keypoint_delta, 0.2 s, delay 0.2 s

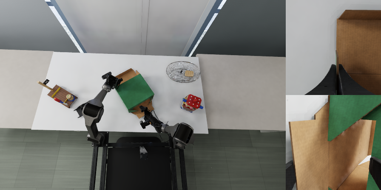R 33 1051 217, -50 59 63, -36 -81 46, 99. L -215 1017 423, -16 96 21, 84 2 54, 3. Camera 1108, 3 95 32, 100 -3 0

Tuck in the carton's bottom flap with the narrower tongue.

R497464507473476532495444504 L498507499488499497495497503
